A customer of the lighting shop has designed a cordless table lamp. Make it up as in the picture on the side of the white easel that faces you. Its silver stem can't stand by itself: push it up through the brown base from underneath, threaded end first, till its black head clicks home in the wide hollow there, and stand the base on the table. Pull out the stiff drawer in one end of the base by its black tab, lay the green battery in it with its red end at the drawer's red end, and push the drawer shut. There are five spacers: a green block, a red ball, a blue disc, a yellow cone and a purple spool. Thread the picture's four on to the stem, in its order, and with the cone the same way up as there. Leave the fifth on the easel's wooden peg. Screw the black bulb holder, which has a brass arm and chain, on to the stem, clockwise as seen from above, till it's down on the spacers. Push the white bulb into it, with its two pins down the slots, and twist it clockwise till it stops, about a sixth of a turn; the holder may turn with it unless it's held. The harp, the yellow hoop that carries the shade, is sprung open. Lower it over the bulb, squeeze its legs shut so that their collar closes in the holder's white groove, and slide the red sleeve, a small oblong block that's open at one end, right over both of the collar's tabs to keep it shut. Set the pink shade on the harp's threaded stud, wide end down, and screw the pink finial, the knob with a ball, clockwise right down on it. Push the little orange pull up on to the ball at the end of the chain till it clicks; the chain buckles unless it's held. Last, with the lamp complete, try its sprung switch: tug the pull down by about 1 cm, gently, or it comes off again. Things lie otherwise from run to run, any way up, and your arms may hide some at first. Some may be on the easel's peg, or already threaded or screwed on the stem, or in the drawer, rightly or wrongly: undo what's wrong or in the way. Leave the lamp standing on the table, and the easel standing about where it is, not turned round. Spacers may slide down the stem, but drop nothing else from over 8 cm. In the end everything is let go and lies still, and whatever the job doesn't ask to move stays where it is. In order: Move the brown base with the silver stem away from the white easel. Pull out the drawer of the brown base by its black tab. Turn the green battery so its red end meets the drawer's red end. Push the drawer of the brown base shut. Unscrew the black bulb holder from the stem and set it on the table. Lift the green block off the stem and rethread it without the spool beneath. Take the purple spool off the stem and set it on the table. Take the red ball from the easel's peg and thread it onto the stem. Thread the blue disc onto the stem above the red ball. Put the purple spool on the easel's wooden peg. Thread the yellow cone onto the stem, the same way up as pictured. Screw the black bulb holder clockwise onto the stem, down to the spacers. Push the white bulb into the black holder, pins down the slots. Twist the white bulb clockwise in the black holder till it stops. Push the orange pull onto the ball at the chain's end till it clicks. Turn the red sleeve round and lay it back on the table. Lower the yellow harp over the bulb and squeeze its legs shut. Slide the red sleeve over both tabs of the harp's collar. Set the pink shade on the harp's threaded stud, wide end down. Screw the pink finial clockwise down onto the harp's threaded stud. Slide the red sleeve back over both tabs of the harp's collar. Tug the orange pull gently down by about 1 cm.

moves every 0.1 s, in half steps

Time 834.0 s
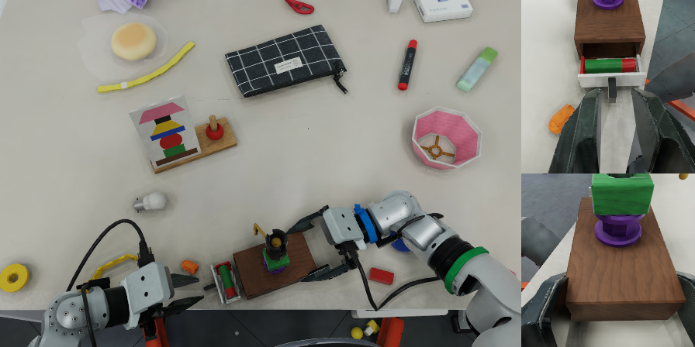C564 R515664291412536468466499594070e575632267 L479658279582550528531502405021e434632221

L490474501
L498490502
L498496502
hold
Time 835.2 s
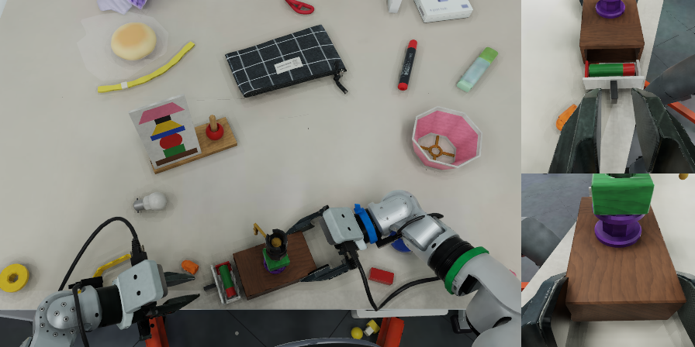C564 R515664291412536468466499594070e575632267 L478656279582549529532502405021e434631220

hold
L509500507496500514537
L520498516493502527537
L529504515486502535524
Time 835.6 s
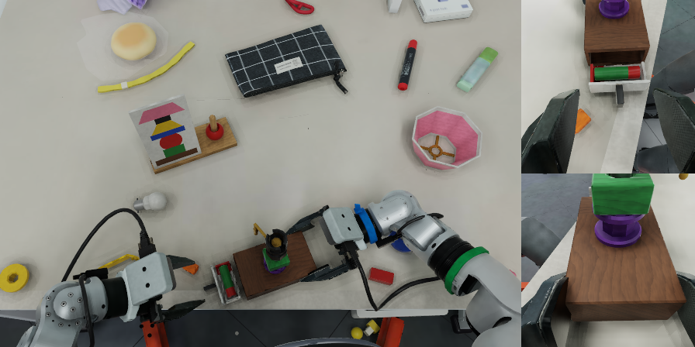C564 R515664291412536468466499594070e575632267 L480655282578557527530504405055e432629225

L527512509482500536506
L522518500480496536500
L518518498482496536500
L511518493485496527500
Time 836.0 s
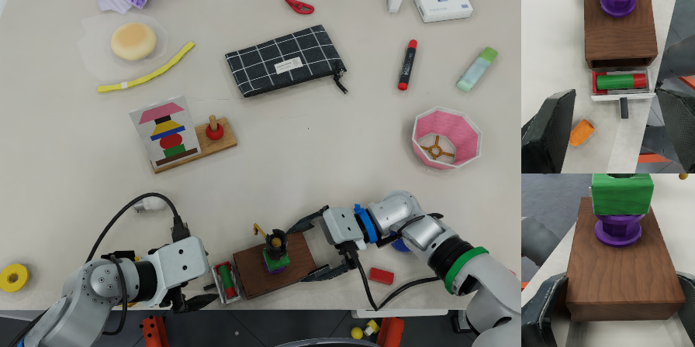C564 R515664291412536468466499594070e575632267 L484655283565573522530503405058e431625237

L507518493485496527500
L509518495487496531500
L506512497489496525500
L505516490487496529500
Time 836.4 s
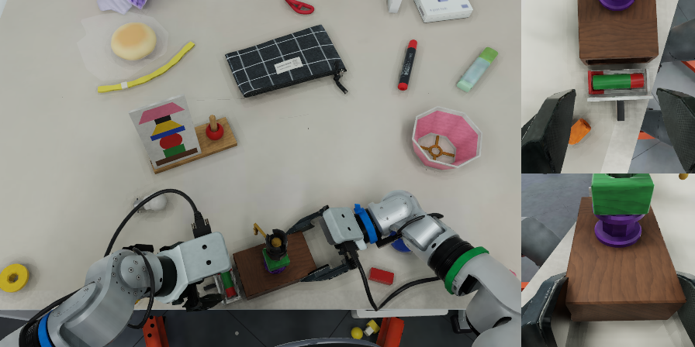C564 R515664291412536468466499594070e575632267 L485656283552583518531502405058e434624246

L505514492488496533500
L507510495493498525500
L495514491492498515500
L492510497497498506500e498492502
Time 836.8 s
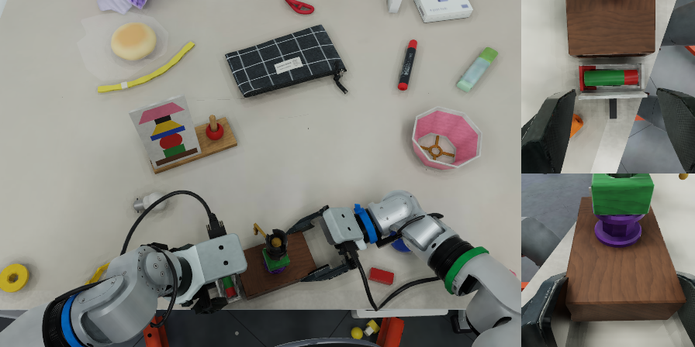C564 R515664291412536468466499594070e575632267 L486658282542590514531501405058e437623253

hold
L501498506
L503498508
L501498508
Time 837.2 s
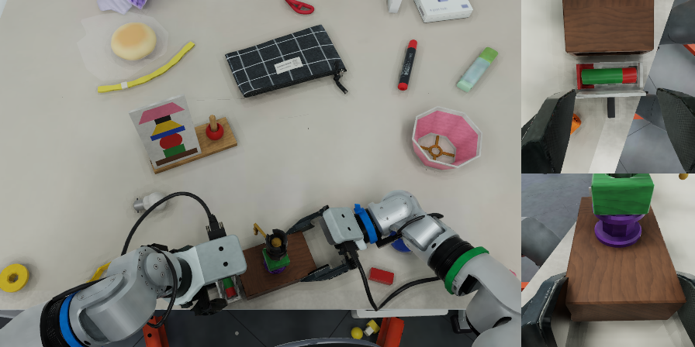C564 R515664291412536468466499594070e575632267 L486658281542590514531500405058e437622253

L501498506
L501498508
L501498508
L501498508
L501498506
L501498506
L501498506
L501498506
L501498506
L502498504
L500498504
L502498504
L501498506
L502498504
L500498504
L500498504
L500498504
L500498504
L507516509
L515534514
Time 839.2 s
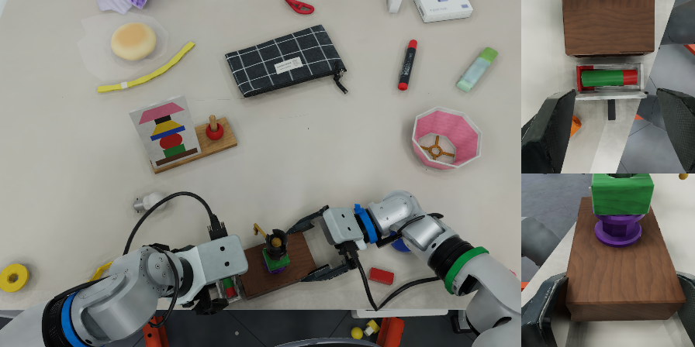C564 R515664291412536468466499594070e575632267 L487659282542590514531500405058e437623254

L516542516
L513536513
L507520509
L503510506
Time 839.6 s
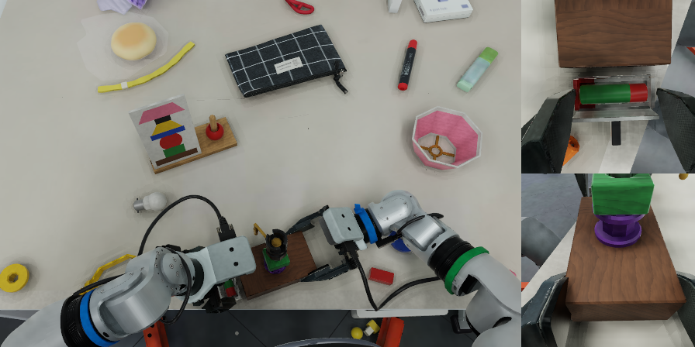C564 R515664291412536468466499594070e575632267 L489665283542590514531500405058e439626254

L501502506504498500460
L502502504504498500460
L499500508504498502460e498494502
L499500508504498502460e498492502
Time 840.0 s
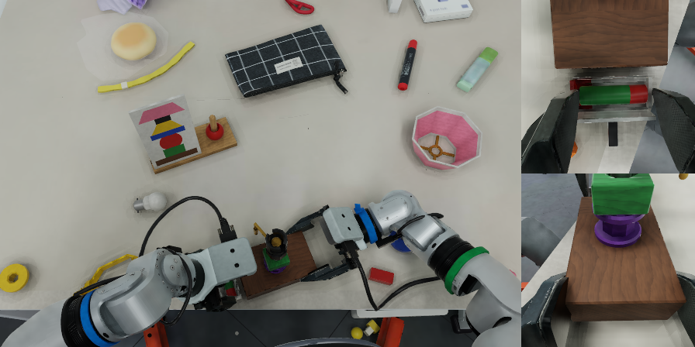C564 R515664291412536468466499594070e575632267 L489665282542590514531500405052e439626254

L499502508504498500460
L499486508
L499470508
L499456506
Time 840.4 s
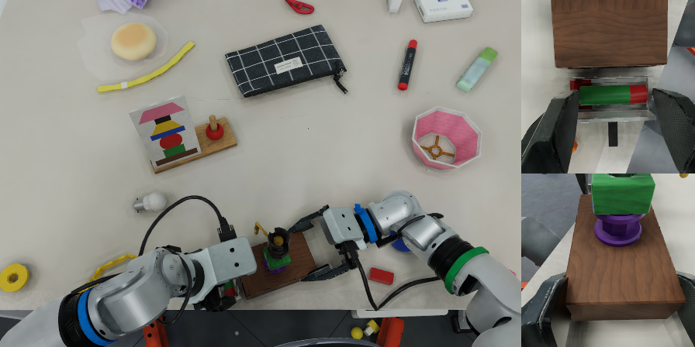C564 R515664291412536469466498594070e575632267 L489663282542590514531500405052e438624255

L499448508
R502504498 L499460510e498472516
R502504498 L500482504502500500460e497480508
R502504498 L500496502500500500460
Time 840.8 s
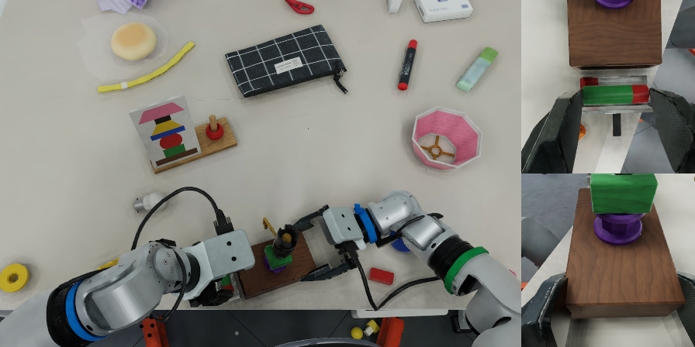C564 R515664291412536469466498594070e575632267 L489657283542590515532502405047e438621257

R502504498 L504500502500500500460
R502504498 L502498504
R502504498 L501498506
R502504498 L501498506
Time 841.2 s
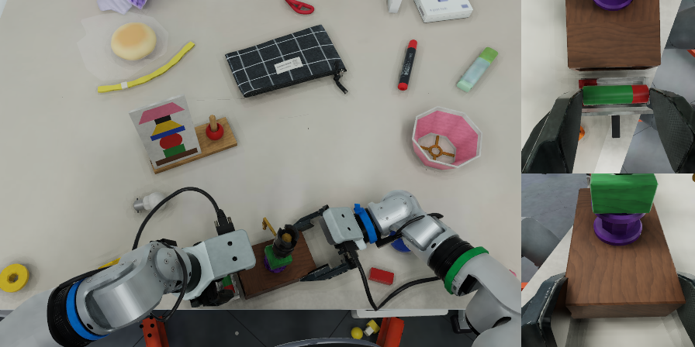C564 R515664291412536469466498594070e575632267 L489658283542590515532501405047e438621257

R502504498 L499498506
R502504498 L502498504
R502504498 L502498504
R502504498 L502498504
R502504498 L501498506
R502504498 L501498506
R502504498 L501498506
R502504498 L502498504
R502504498 L502496504
R502504498 L502496504
R502504498 L502496504
R502504498 L501496506
R502504498 L501496506
R502504498 L501496506
R502504498 L501496506
R502504498 L501496506
R502504498 L501498506
R502504498 L501496506
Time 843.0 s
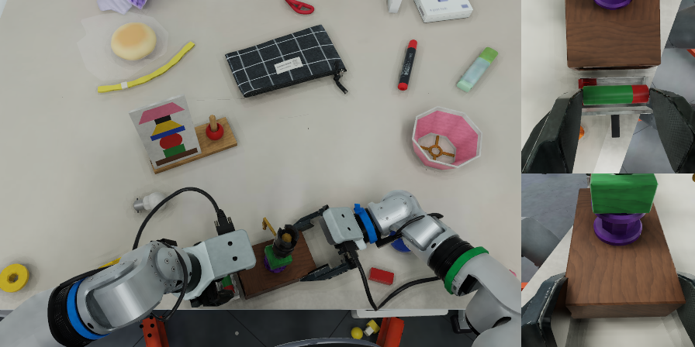C564 R515664291412536469466498594070e575632267 L489658283542590515532501405047e438620257

R502504498 L500496504515522506490
R502504498 L496496502527542509490
R502504498 L496496502537556514490
R502504498 L504496498537562512490
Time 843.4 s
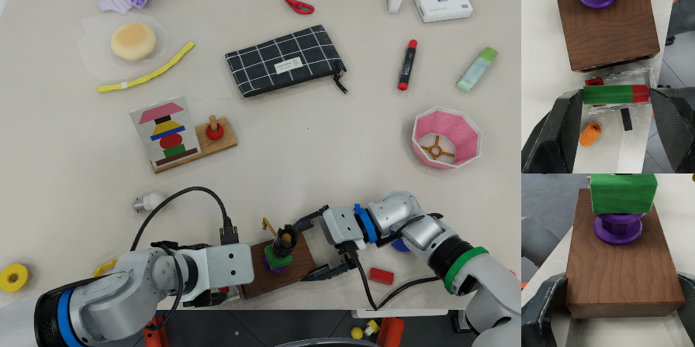C564 R515664291412536469466498594070e575632267 L488656283541589519509516402047e434614254

R502504498 L498498500536562516490
R502504498 L494500499536560518490
R502504498 L492502499536560520490
R502504498 L490502499534558522490
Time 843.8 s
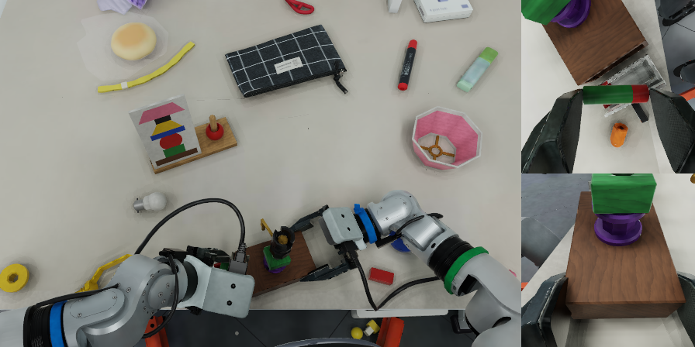C564 R515664291412536468465498594070e575632267 L488656283541589523472536411047e432609250

R502502498498500498514 L492500499532562522490
R502502498498500498507 L494500501532562522490
L496500504532562522490
R492492501 L496500502532564524490
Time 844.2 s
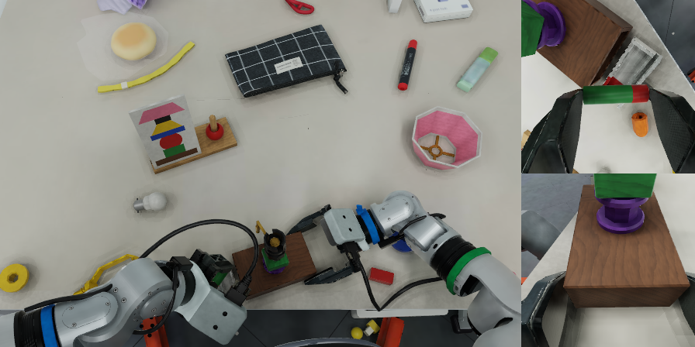C564 R516666291413539468466500594077e575632267 L487656282538589524439544434047e431606247

R492492501 L498500502530564523490
R492492501 L496500502530564523490
R492492501 L496502502525562525490
R492492501 L496502502525564525490
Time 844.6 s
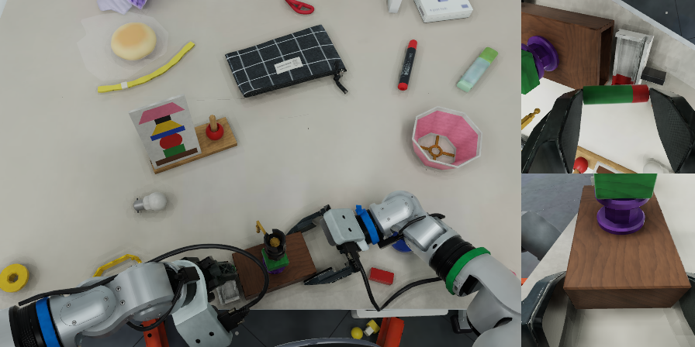C564 R516666291413539468466500594077e575632267 L487656282536590524415542469047e431605248

R494492501 L498502502523564525490
R494494501 L498504500521564524490
R494494501 L500504500519564524490
R494494501e501490508 L500506500517566524490
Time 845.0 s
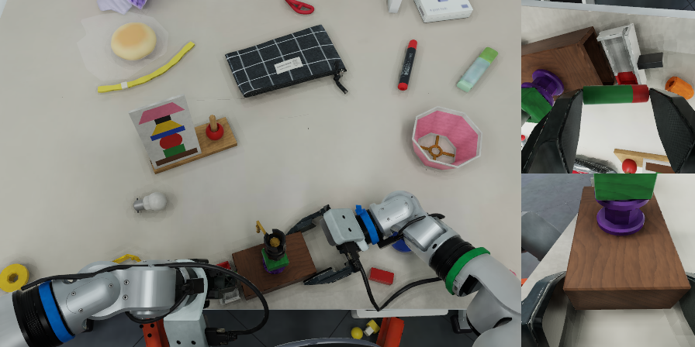C564 R516666291413538468465500594077e575632267 L487656281532592522405531509047e432605251

R494494501502500504481e501490508 L502506502515566524490
R496494502500500504481 L500506502514566524490
R496494500500500504489 L500506502512566523490
R496494500500500504489 L500506502512566523490
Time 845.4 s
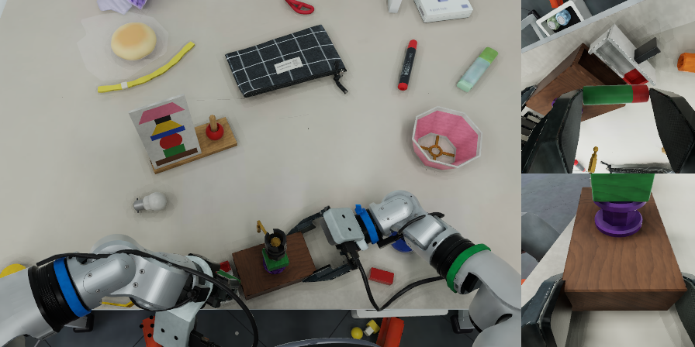C564 R516666291413538468466500594070e575631268 L487657281528594517414517549047e436605257

R496494500500500502489 L500506502510566521490
R496494500 L500506504510566521490
R496494500 L499504506508566519490e530516536
R496494500 L501502510508566519490e532518536
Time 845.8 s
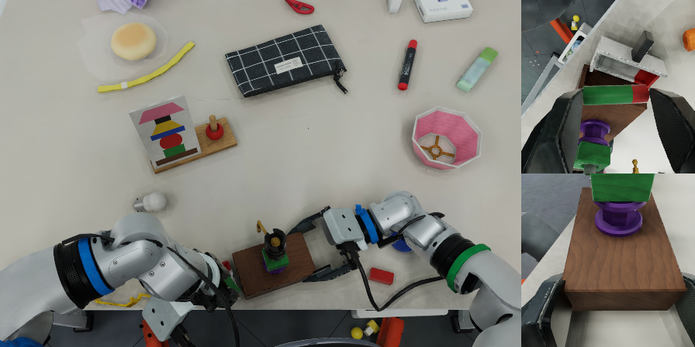C564 R516666291413538469466500594070e575631268 L488658280523597510440507579047e440606263

R496494500 L501500512508566519490
R496494500 L498500514510566519490
R496494500 L496498514509542511490
R496496500 L494496517509518507490
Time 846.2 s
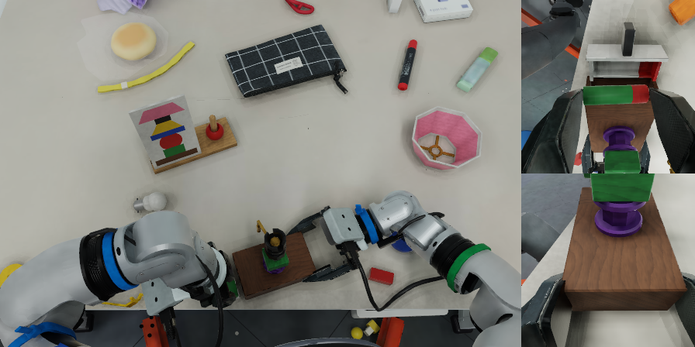C564 R516666291413538469466500594070e575631268 L488659281518598505468501595047e445610267

R498496500 L499496510506504503490
R498496500 L499496508
R498496500 L501496506
R498496500 L502496504
R498496500 L501496506
R498496500 L501496506
R498496500 L501496506
R498496500 L501496506
R498496500 L501496506
R498496500 L501496506
R498496502 L501496506
R498496502 L501496506
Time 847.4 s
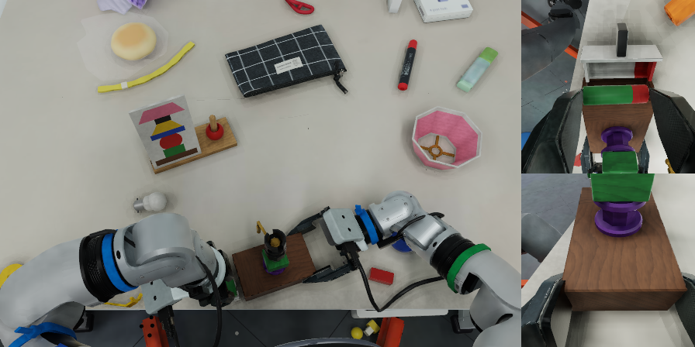C564 R516666291413538468465500594070e575631268 L488659281518598506469500595047e445610267

R498496502 L501496506
R498496502 L501496506
R498496502 L501496506
R498496502 L501496506
R498498502 L501496506
R498498502 L501496506
L501496506
L501496506
L501496506
L501496506
L501496506
L497514508
L493530507504502500490
L495534510506502501490
L501528512506502499490e494492495
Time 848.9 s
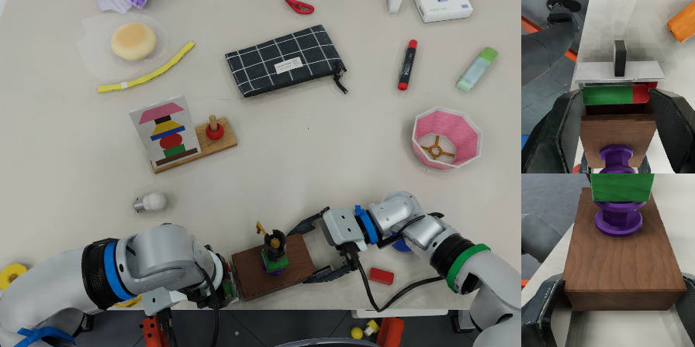C564 R516666290413537468465500594070e575631268 L486663281517598506469500595047e444613266

L503514508e498486500
L504508504
L506502503502502500514
L504500504502502500511
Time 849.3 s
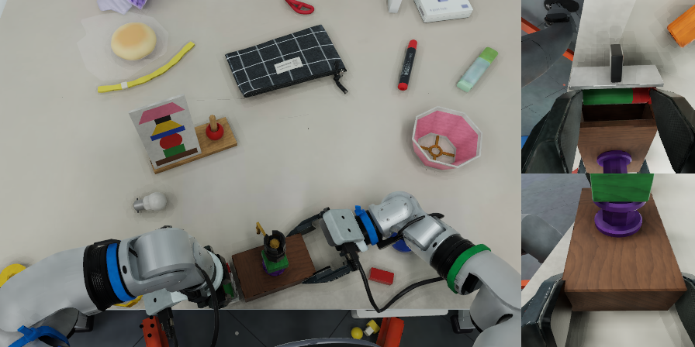C564 R516666290413537468466500594070e575631268 L486665281517598506470499595053e444611266

L504500504502502500509
L504500504
L501500506
L501498506
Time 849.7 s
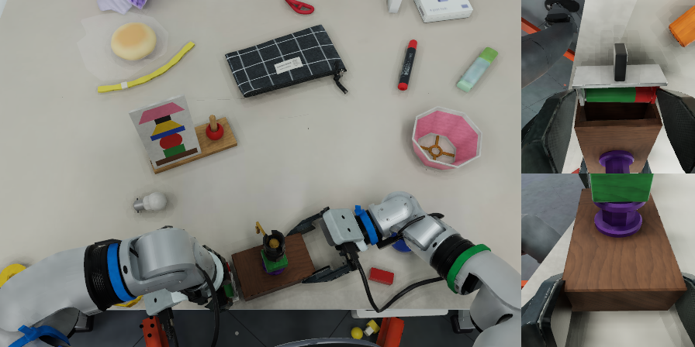C564 R516666291413537468466500594070e575631268 L487665281517598506470499595057e443611266

L496480504
L488462501502500496500
L482466498503500494500
L482480496503502492500e475460475
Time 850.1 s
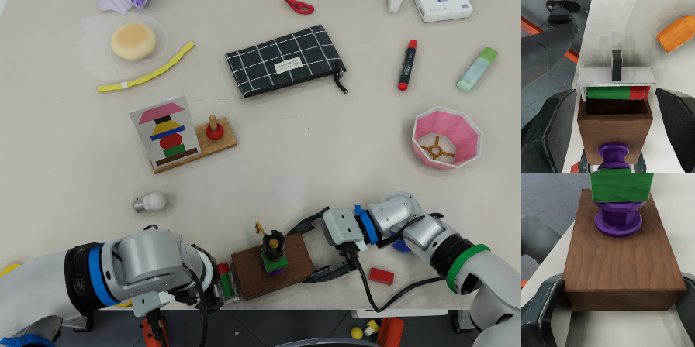C564 R515665291413537468466500594070e575631268 L483661280518598506469500595057e441607263

L488492501505502494500e478462477
L488498499504502496500
L490502495
L488498499502502496500
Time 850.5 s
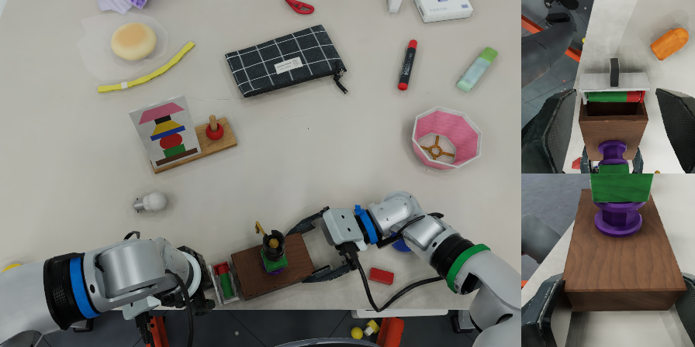C564 R515665291413537468466500594070e575631268 L480660280520598508469499595057e437603259

L488498501
L490500501502502496500
L496500502e495484489
Le498486496
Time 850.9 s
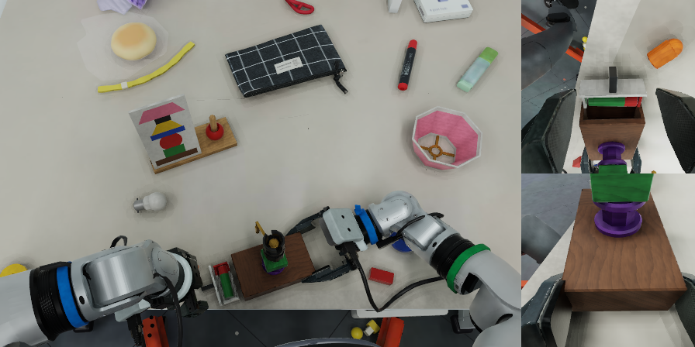C564 R515665291413537468466500594070e575631268 L479660279522597508469499595057e435601257

hold
hold
hold
L502500504
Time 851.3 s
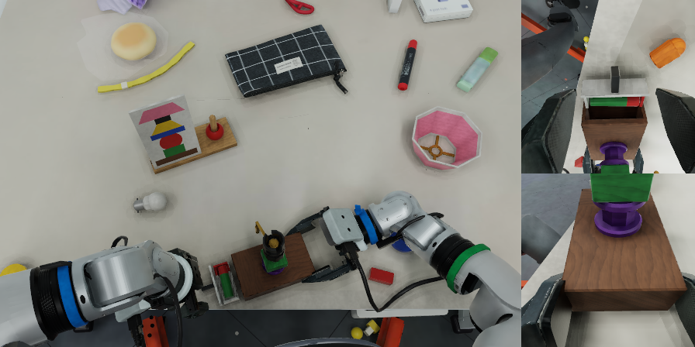C564 R515665291413537468466500594070e575631268 L479660279522597508470499595057e436600257

L502500504
L500498504
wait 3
L502498504
hold
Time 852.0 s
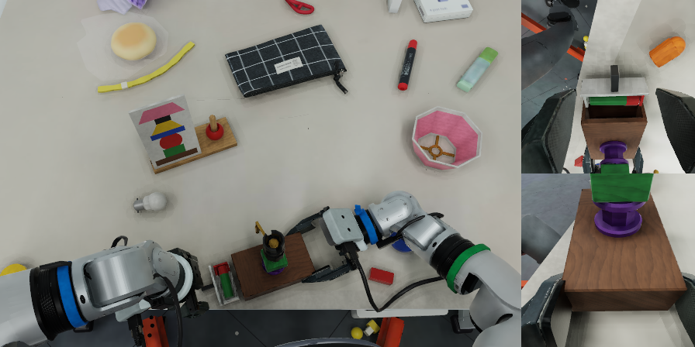C564 R515665291413537468466500594070e575631268 L479660279522597508470499595057e436600257

hold
hold
L502514500500500500462
L504526500500500500462
L506534503498500500475
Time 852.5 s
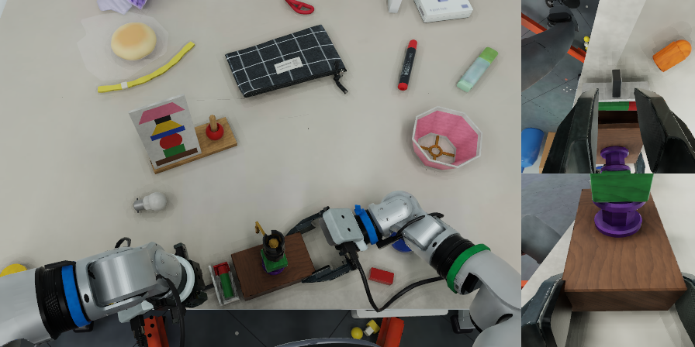C564 R515665291413537468466500594070e575631268 L479662279523597507470500595023e436602257

L506532505500500500494
L506530505
L504526502e507498511
L504516502500502500480e507492509
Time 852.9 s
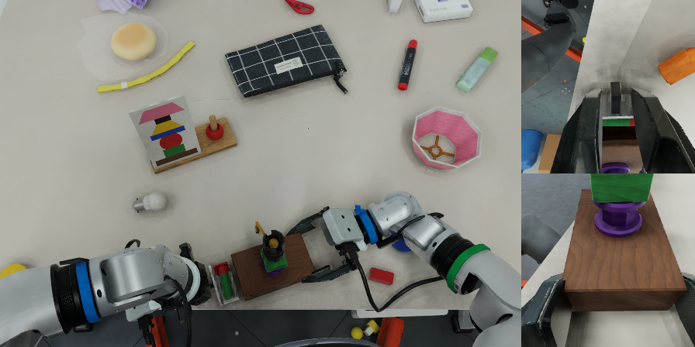C564 R515665291413537469466500594070e575631268 L480667280522597508470499596014e437604259

L500510496498500500480
L501508494496500500492
L498506496498500500494
L498506496498500500494
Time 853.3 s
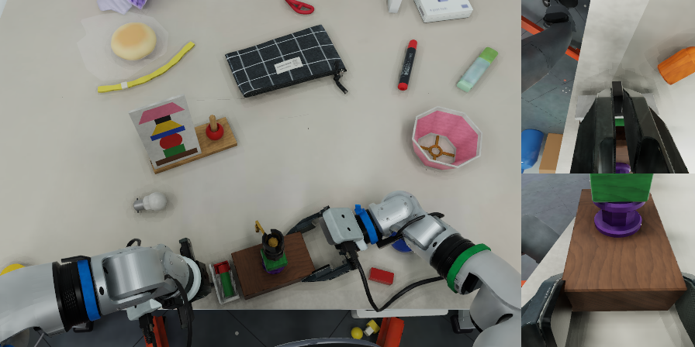C564 R516666291413538469467500594070e575631268 L481667280523597508471499596007e437603259

L498506496498500500494
L514506500
L530504505
L539504510
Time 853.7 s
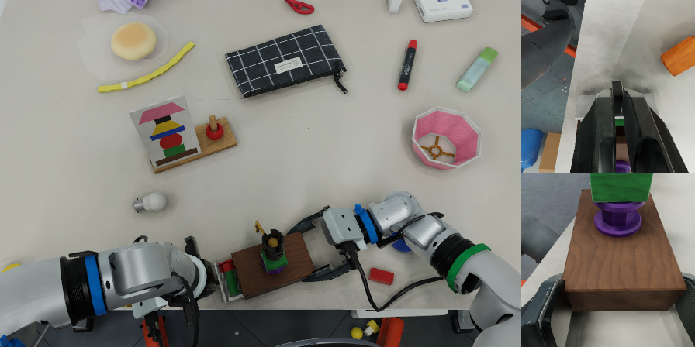C564 R516666291413538469466500594070e575631268 L483667281523597508470499596007e439603262

L541504511
L541504511
L541504511e537500532
L526506505e524496521
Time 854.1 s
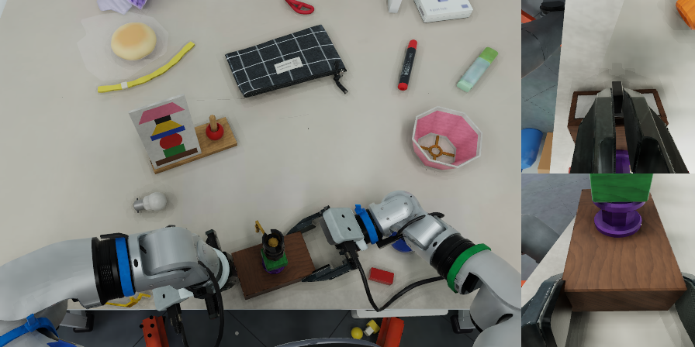C564 R516666291413538469467500594070e575631268 L490667283522597508470499596007e445604267

L512506499
L510506499
L510506499
L502506498
L492506495
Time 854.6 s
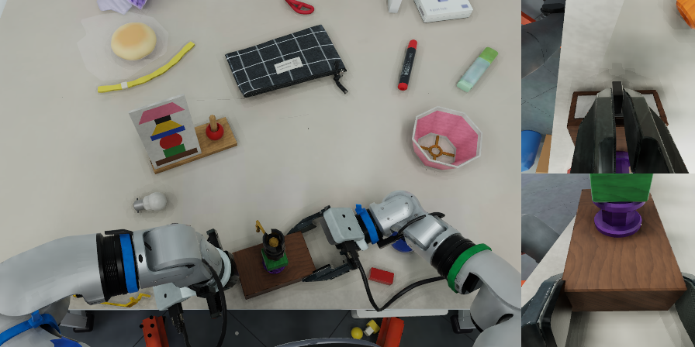C564 R516666291413538469467500594070e575631268 L490667283522597507470499595007e445603268

L497506494500502496516
L496506496500502500516
L498504498500500502513
R505504509
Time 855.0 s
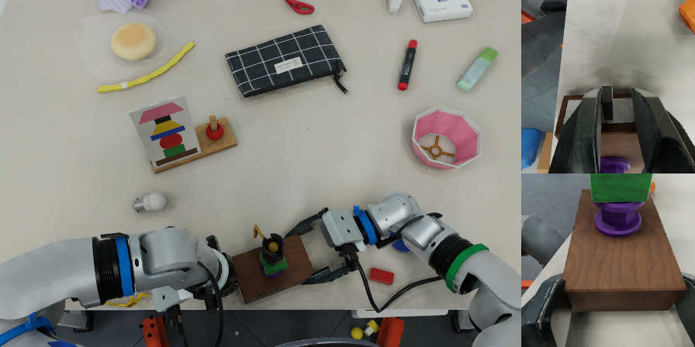C564 R515665290413536466464499593070e575631268 L489667283522597508470499595022e444604267

R505504509
R505504507
R503504506
R503504506 L489468493
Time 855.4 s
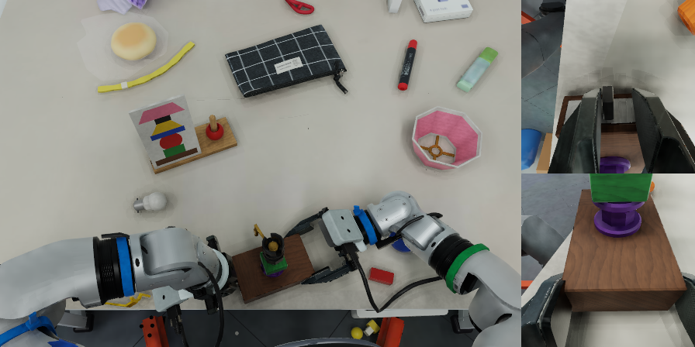C564 R515665290413536467464499593070e575631268 L489667283522597508470499595022e444603267

R505504507 L477438491
R505504507 L481444492
R506502505 L495474493
R503502506 L503496494
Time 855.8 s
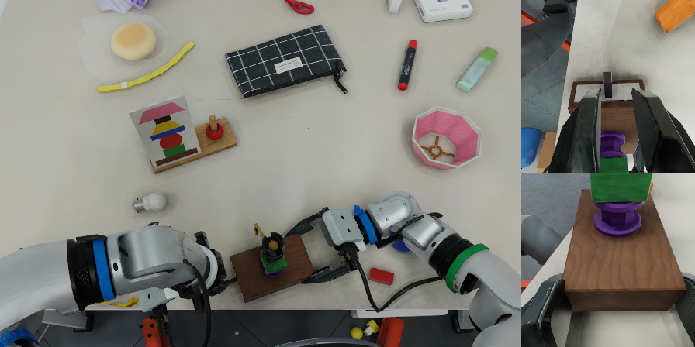C564 R515665290413537467465499594070e575631268 L486660282522597508470499595022e442598264

R504502504
R504502504
R504502504
R504502504
R504502504
R504502504
R502502504
R502502504
R502502504 L517460506498488504524
R502502504 L535422512495476508524
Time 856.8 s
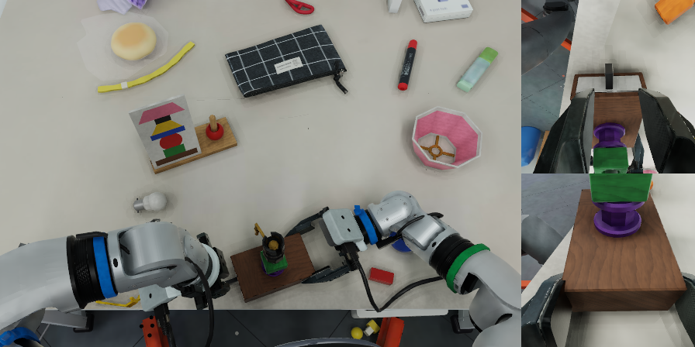C564 R515665290413537467465500594070e575631268 L488656283521597509467498595038e444595265

R502502504 L547400509491464513514
R502502504 L549400495485460512500
L546406487482456514500
L542410486482454514500
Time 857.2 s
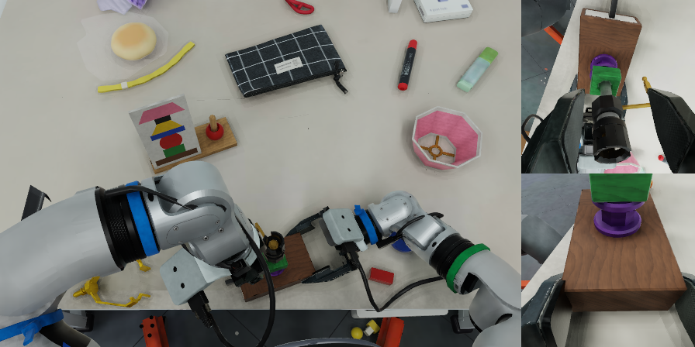C564 R515665290413537468465500594070e575631268 L498636284511599510450497586045e458579268

L548430505487454513500
L553448526491454509500
L533474528495466506500
L510490521498480502500
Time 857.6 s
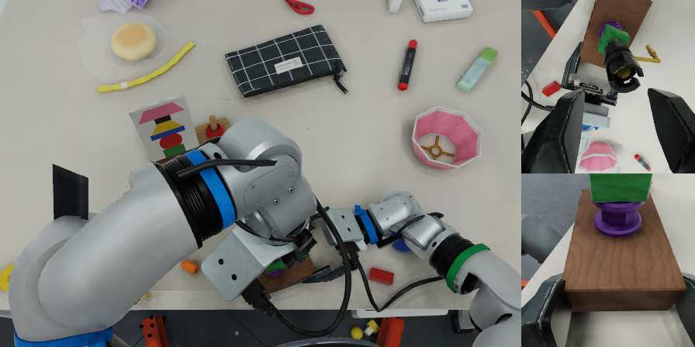C564 R515665291413537468465500594070e575631268 L507627287504600508434497575045e473569266

L495500511500490500500
L495502506
L496504504
L496502504
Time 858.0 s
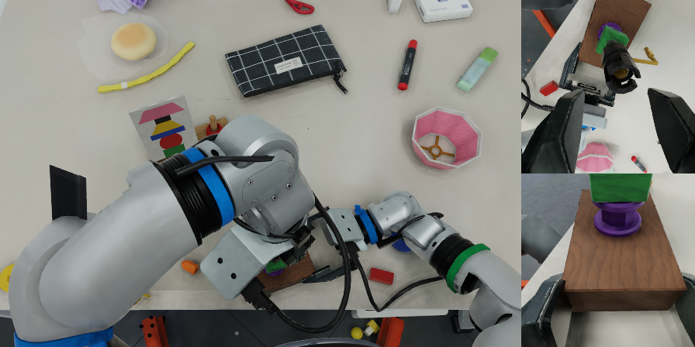C564 R515665291413537468465500594070e575631268 L506627287504600508433497574045e473569266

L495500506
L495500508
L495500508
L495500508
L497500508
L497500508
L497502506
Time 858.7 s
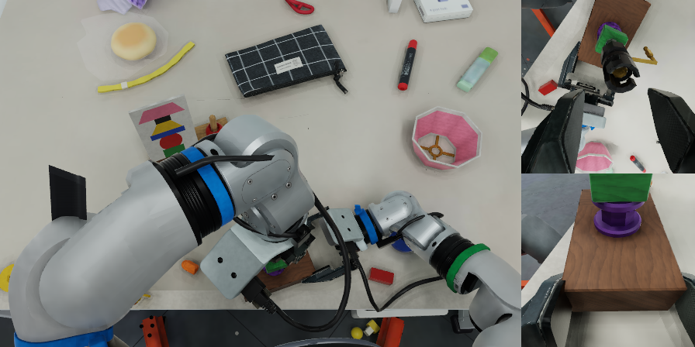C564 R515665291413537468465500594070e575631268 L506627287504600508432497573045e473569266

L498502504
L498502504
L498502504
L498500504
L498502504
L498502504
L498502504
L498502502
L498502502
L498502502
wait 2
Le488522517
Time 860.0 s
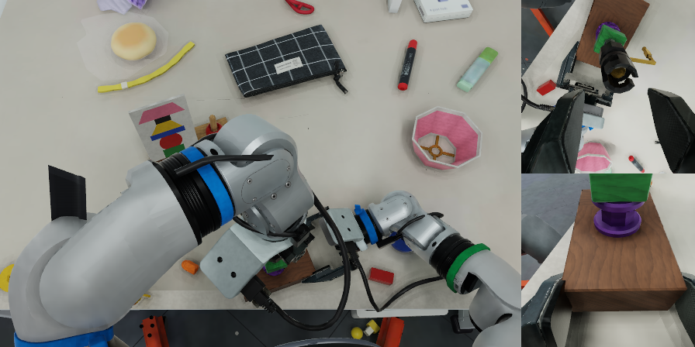C564 R515665291413537468465500594070e575631268 L506628288503600509432496573045e472570266

Le478546532
L504496498e474554535
L508488497
L508486497
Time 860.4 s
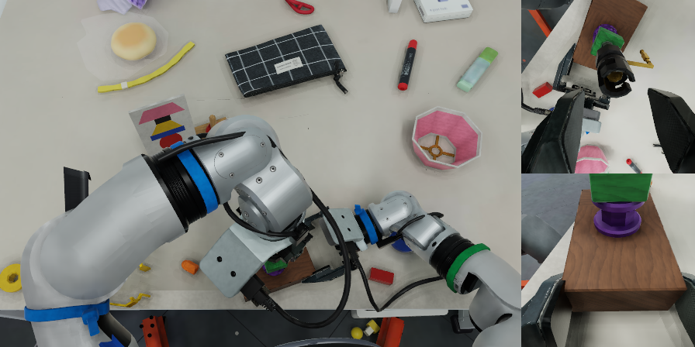C564 R515665291413537468465500594070e575631268 L506628288503600508431496572045e469577271

L504492498
L502496498
L502496498
L502498498
L502498498
L502498498
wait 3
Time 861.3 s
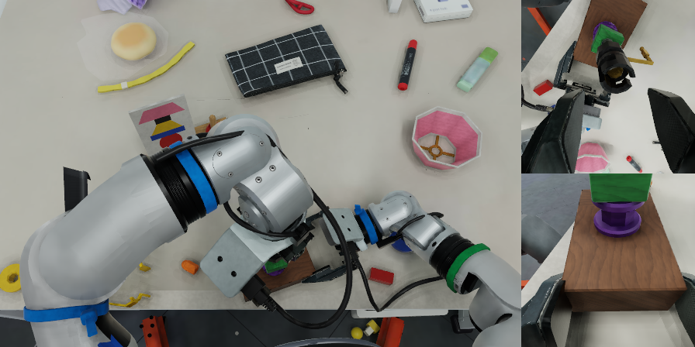C564 R515665291413537468465500594070e575631268 L506628288503600509431496572045e469577271

hold
hold
hold
L500512500492494503500
L502522500485490506500
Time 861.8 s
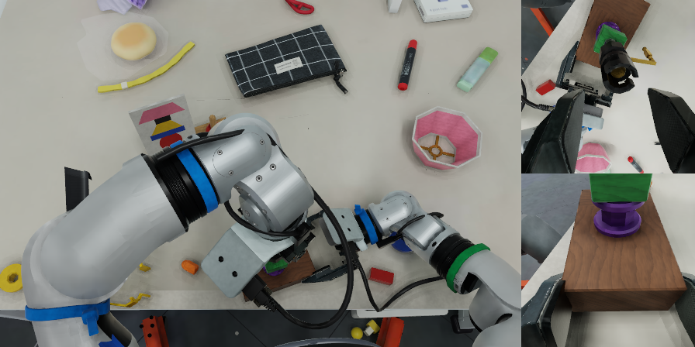C564 R515665291413537468465500594070e575631268 L506628287503600506431498572045e470577271

L500528500483488508500
L498524500485490506500
L496516500491494505500
L498514502496496504500
